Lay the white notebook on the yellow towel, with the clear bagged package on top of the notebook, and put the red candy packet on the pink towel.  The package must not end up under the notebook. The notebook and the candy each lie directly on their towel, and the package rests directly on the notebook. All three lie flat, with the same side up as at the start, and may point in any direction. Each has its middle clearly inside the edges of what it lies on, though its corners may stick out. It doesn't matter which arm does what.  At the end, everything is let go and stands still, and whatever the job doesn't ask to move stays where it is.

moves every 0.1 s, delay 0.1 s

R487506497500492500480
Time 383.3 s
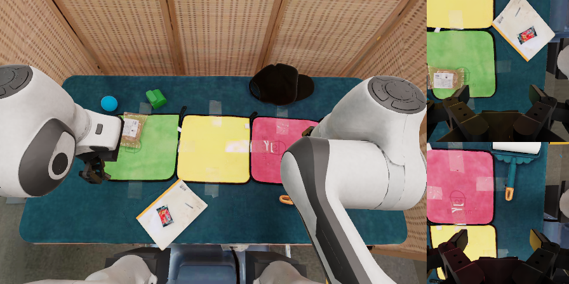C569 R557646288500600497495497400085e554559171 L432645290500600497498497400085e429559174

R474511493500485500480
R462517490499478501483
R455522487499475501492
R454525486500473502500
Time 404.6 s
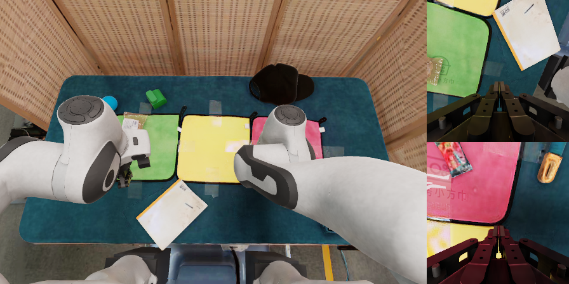C569 R537698297497599487506487401001e552553224 L437667285489599489528492404001e434556183

R460492456495518503499 L504527500499489504499
R460492456495518503499 L504527500499489504499
R460493457495518503499 L504527500499490504499
R460493457496518503499 L504528500499490504499
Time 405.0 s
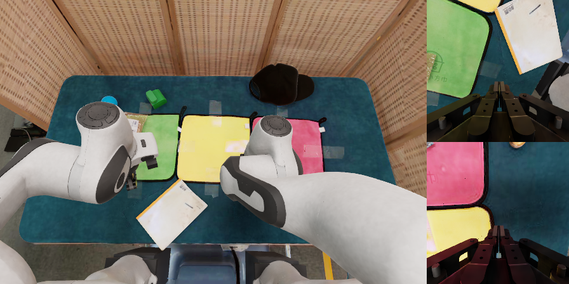C569 R525698287492598483489482402001e551552219 L438673284486598486537492408001e435554188

R461494458496518503499 L504528500500490504499
R462494458496518503499 L504528500500490504499
R463494458496518503499 L503528500500490504499
R464494459496518502499 L503527500499490505499
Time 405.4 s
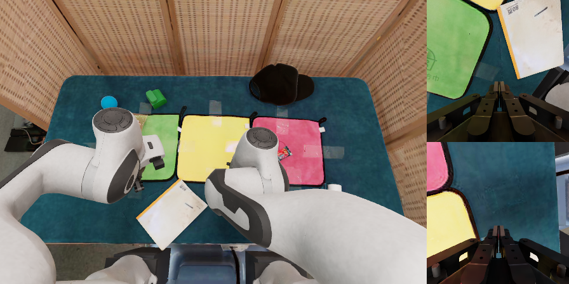C569 R513698277488597480473477406001e551552215 L440680283484597484546493411001e437553194

R464494460496518502499 L503527500499490505499
R464495460497518502499 L503528500499490505499
R464495461497518502499 L503528500499490505499
R465496462498518502499 L502528501499491505499
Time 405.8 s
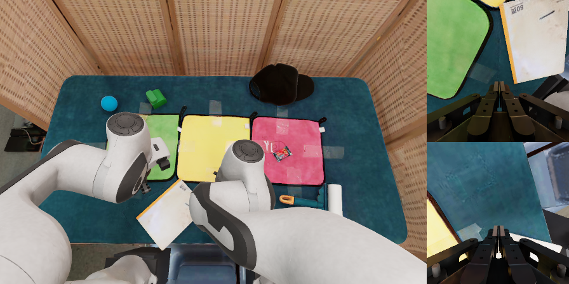C569 R501697267483596477458472414001e550551212 L441686281482596480554493416001e438552200

R466496463498518502499 L503528501499491504499
R467497464498518502499 L503527501499491504499
R468498465498518502499 L504527502499491504499
R480498475500513501499 L503521503500493503499
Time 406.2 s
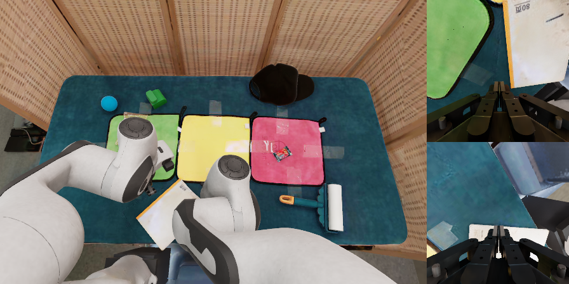C569 R489697257478594476444467424001e549551209 L442693280480595477561494421001e438552208

R483500477500512501499 L504519504500494503499
R486502480500512501499 L504518505500494503499
R486503481499512501499 L504517505500494503499
R490503484500509500499 L504515505500495502499
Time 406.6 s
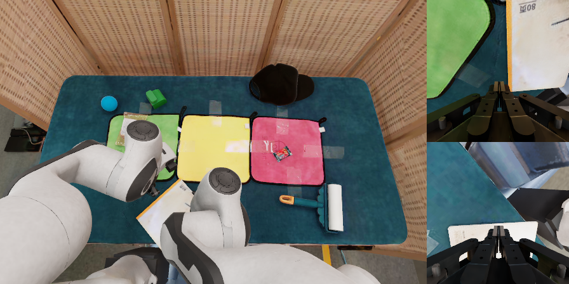C569 R482697251474594477436465432001e547551208 L442697279478594475566495425001e438552214

R493508487501506500499 L504514505500496501499
R496511490501503500499 L503513505501496501499
R497513491 L503512505501496501499
R498513492 L502511505501497501499
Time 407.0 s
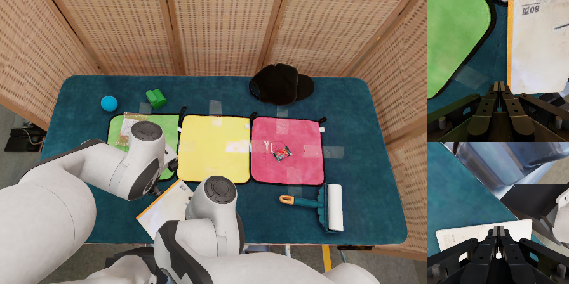C569 R480699248473594477433465434001e546552208 L443699279478594474568495427001e437552217

R497512494 L502511505501497501499
R496510495 L502511505
R495509496 L503511505500497501499
R495508497 L503510505
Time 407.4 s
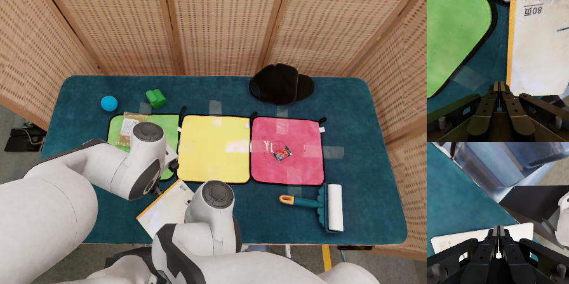C569 R479701247474594477432466435001e543552211 L443700278478594473570496428001e437552219

R496506498 L503509505
R497504499 L502507505
R498503500 L502506505
R499502500 L501505505
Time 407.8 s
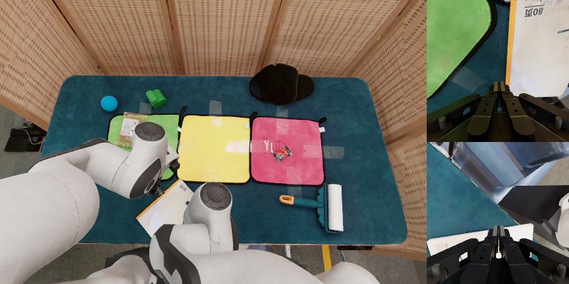C569 R479702246474594477432466435001e542552212 L444701278478594472570495429001e437552221

L501505505
L501505504
L501504503
L501503501
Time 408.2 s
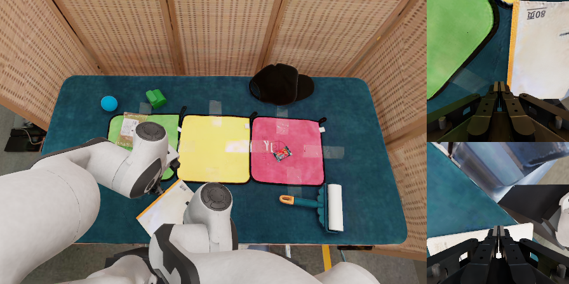C569 R478703246473594478433465434001e541552212 L444702280478594473571496430001e437553223

hold
hold
hold
hold
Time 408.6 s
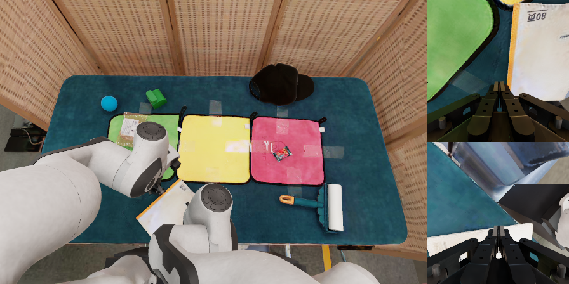C569 R478703246473594478433466434001e541552212 L444703280478594473571496430001e437553224

hold
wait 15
R498507500 L500508499
R496515500 L500516498
R496523499 L501524498
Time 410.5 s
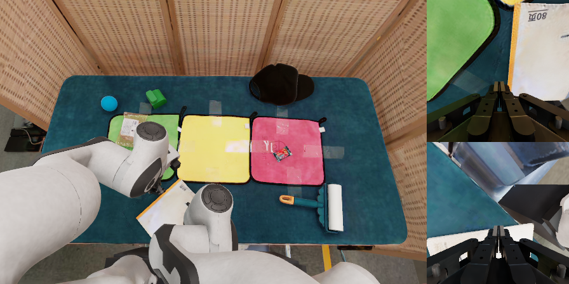C569 R478703246473594479433466434001e540553213 L443703280477594474570497429001e437553225

R495528499 L502529498
R494526499 L503527499
R491524500 L503525499
R490521501 L502523501
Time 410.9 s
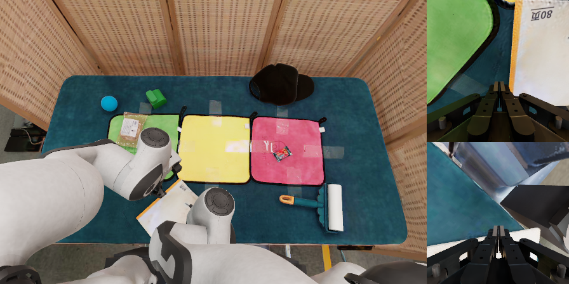C569 R480709246473594479433466434001e536554217 L444708279476594475570498428001e436554230

R490519501 L502520502
R491515501 L501517503
R491514501 L501516503
R492514501 L501516504
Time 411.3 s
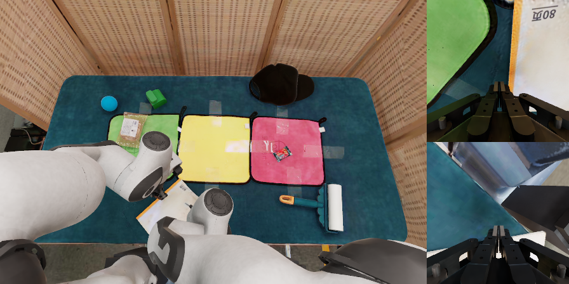C569 R479713246473594479433466434001e532556221 L444712278476594474570498428001e435555234

R492511502 L502513504
R492511502 L502513504
R492510502 L502513504
R492510502 L501512505
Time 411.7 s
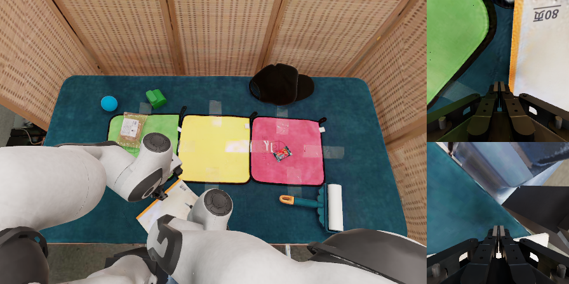C569 R479714246473594479433466434001e530557223 L444714278477594474570498428001e434556236

R492510502 L501512504
R492508501 L502510504
R492507501 L502509504
R492506502 L502508505
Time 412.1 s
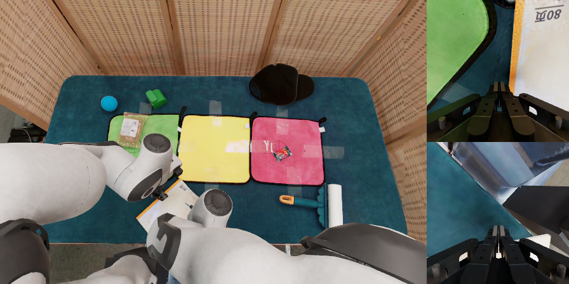C569 R479716246474594479433466434001e529557224 L444715278477594474570498429001e434556238

R492505502 L502508505
R492505502 L501507504
R493505502 L501506502
R495504501 L501503501
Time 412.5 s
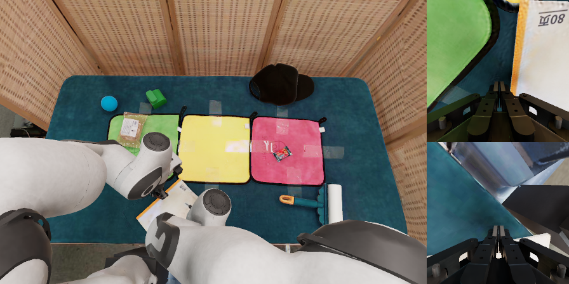C569 R478716246473594478433466434001e528558225 L444716279478594473571496430001e433557240

R498503500
hold
hold
hold
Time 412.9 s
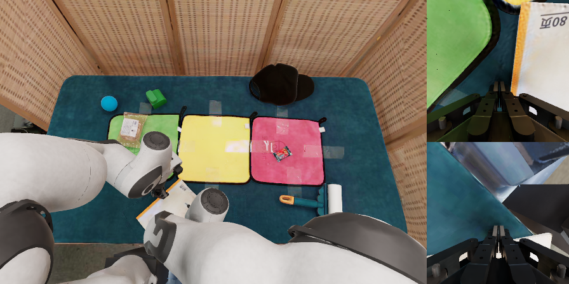C569 R477717246473594478433466434001e527559227 L444717279478594473571496430001e433558242

hold
hold
hold
hold
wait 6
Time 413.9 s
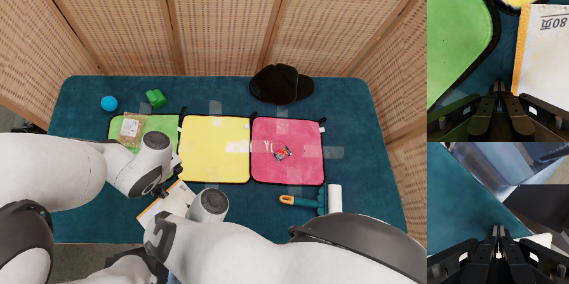C569 R477717246473594478433466434001e527559226 L444717279478594473571496430001e433558241

L500499498
L500500498
L500500497
L499500497
L499500497
L499500498
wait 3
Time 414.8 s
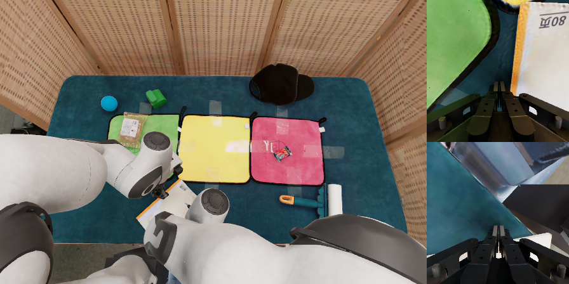C569 R478717246473594478433466434001e527558226 L444717279478594473571496430001e433557241

hold
R498500502 L501500498
R496501504 L502501496
R495501505 L504501495
R494501506 L506501494
R493501507 L507501494
R492501509 L508500494
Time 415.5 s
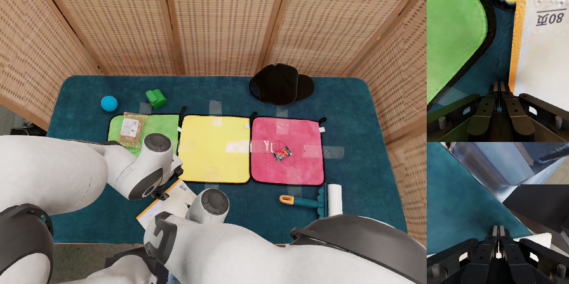C569 R477717246473594479433466434001e527558226 L445717277478594473571496429001e433557241

R492501508 L506500496
R494502507 L505500498
R495502506 L504500500
R496503506 L503500500
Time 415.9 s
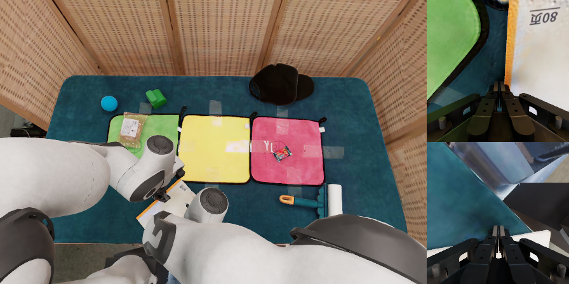C569 R476716247473594479434466433001e527558226 L445717276477594473570497429001e434557240

R496503506 L504500500
R496503506 L503500500
R496503505 L503500499
R497503502 L502500499
R497503502 L502501499
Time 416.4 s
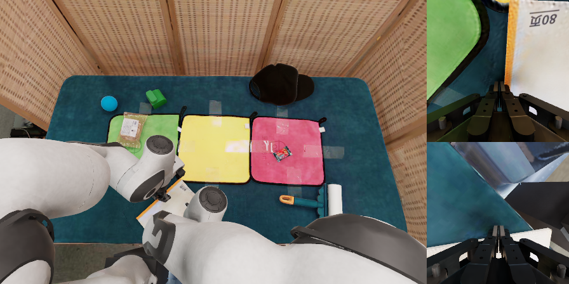C569 R476716248473594479434466433001e527559226 L446717276478594473571497430001e434557240

R496503502 L502501499
R496501504 L503500497
R495500506 L504500495
R493497508 L506498493
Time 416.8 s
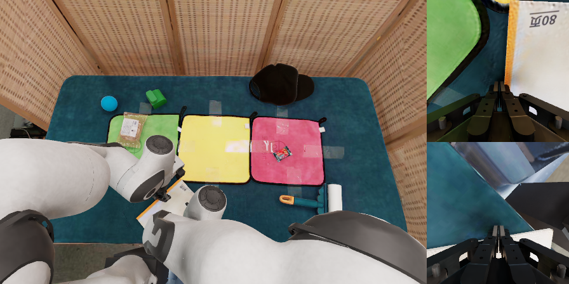C569 R476717248474594478433466434001e527559227 L446716276478594473571497430001e434557239

R491496510 L508497491
R489493511 L510495489
R487490513 L511494487
R487486514502502502499 L511491488
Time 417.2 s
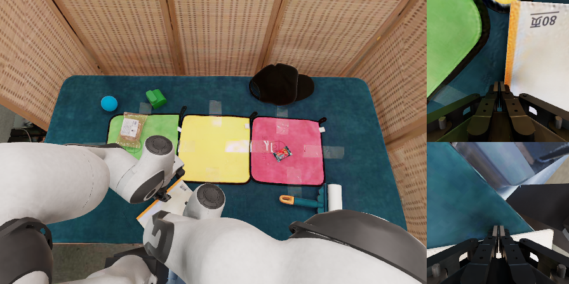C569 R477717248476594476433466434001e527559227 L446715277479594475573498431001e434556237

R486481514502502502499 L509490487498503500499
R486475514503502503499 L508487486497503500499
R485469513503501504499 L506484485496503501499
R485463513504501504499 L505481484496503501499
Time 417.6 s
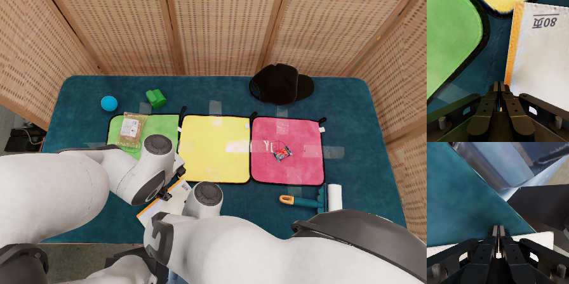C569 R477717248477594474432466435001e528558227 L448711278480595477573499431001e436554231

R486458513505501505499 L504480483495503501499
R487462513505501505499 L504486482495503501499
R488468513505501505499 L503493481495503501499
R489474513505501505499 L504499480494503501499
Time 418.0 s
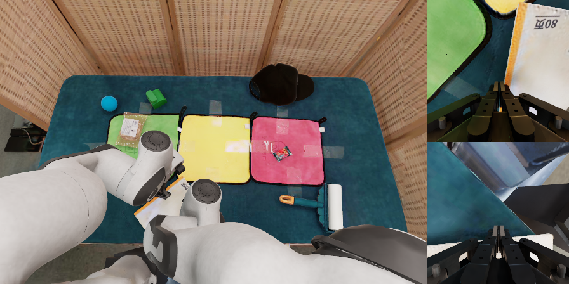C569 R476711248477594474432466435001e531556223 L448705278479595478572500431001e437553224

R490479513505501504499 L504503480494503501499
R490481513505501504499 L505504480493502501499
R490482514505501504499 L505504481493502501499
R489482514505502504499 L505504481493502501499
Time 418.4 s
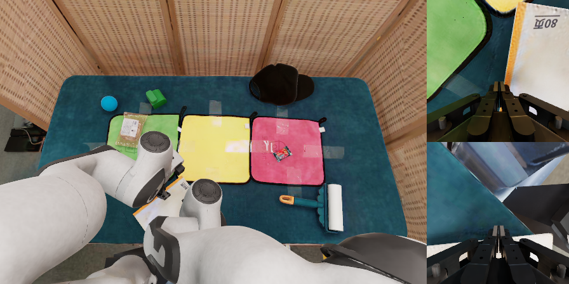C569 R476711248477594474432465435001e533556222 L448705278479595478572500431001e438552221

R489482514505502504499 L505504482493502501499
R490471516505501504499 L506498483493502501499
R491461517505501504499 L507491485493502501499
R497454528505501505499 L514488496494503501499
R503450538506502505499 L520486507494503501499
R510455547506502505499 L527493516494503501499
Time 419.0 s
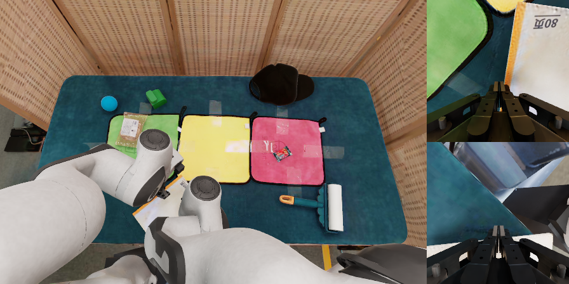C569 R477706250478594473433466434001e537554219 L448701280479595479572501431001e438552220

R514462553506503505499 L531500521493502500499
R516470554505503505499 L533506523492502500499
R515477554505502505499 L534511523491501501499
R513481554505501505499 L534513525491501502499
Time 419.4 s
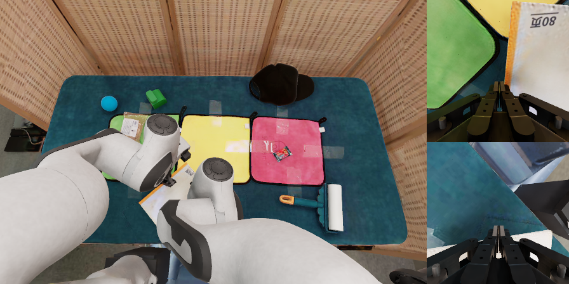C569 R484700261477594475431466436001e543553217 L454698290480596481571501430001e438553225

R511483554505500505499 L534514527491500502499
R511485555504499505499 L534513528491500502499
R510487556504499505499 L533513529492500502499
R510489557504499504499 L532513529492500502499
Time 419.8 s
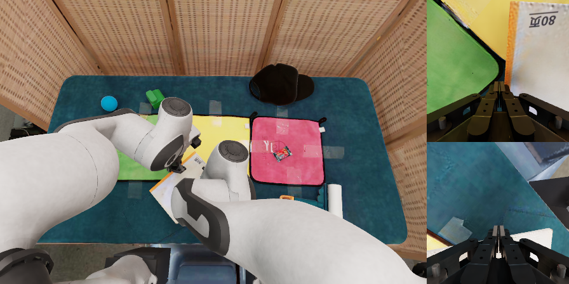C569 R492698272476594476431466436001e545553219 L462698301480596479571499429001e437556236

R509490558504499504499 L532513529493500503499
R509491558504498504499 L531513529493500503499
R508491558504498504499 L531512530493500503499
R508491558504498504499 L531512530493499503499
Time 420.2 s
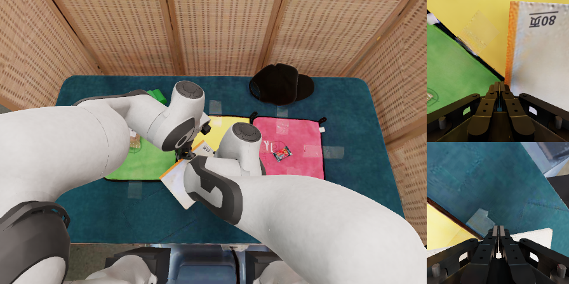C569 R500698285476594476431466436001e545554225 L470698314480596479570499429001e437561248

R508491559504498504499 L530512530493499503499
R507492559504498504499 L530513530493499503499
R507493558504499504499 L530514530493500503499
R506498557504499504499 L530519529494500504499
